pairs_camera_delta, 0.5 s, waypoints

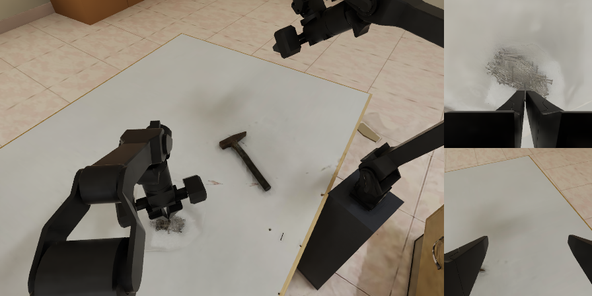R 174 -273 699, -44 -5 90, 81 -46 37, 86. L -129 161 636, 0 68 73, 93 -27 25, 0. Camera 625, 0 -66 -75

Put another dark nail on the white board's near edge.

L: position x=+4 y=-11 z=-17 rotation rx=-0.2 ry=-0.1 rz=+0.1
